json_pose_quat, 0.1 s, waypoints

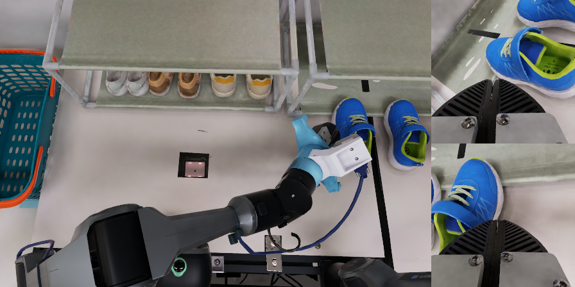R 295 -518 216, 54 34 -77, 11 -94 -33, 0. L 301 -262 239, 67 -55 -51, -75 -51 -43, 0. Camera 88 -18 846, 29 0 -96, 3 -100 0
{"right": {"position": [0.295, -0.518, 0.216], "rotation": [0.179, -0.940, -0.003, -0.290], "gripper": 0.000}, "left": {"position": [0.301, -0.262, 0.239], "rotation": [0.042, 0.714, -0.493, 0.495], "gripper": 0.000}}

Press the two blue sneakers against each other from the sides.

{"right": {"position": [0.297, -0.521, 0.217], "rotation": [0.175, -0.940, -0.002, -0.293]}, "left": {"position": [0.300, -0.262, 0.239], "rotation": [0.043, 0.711, -0.495, 0.498]}}
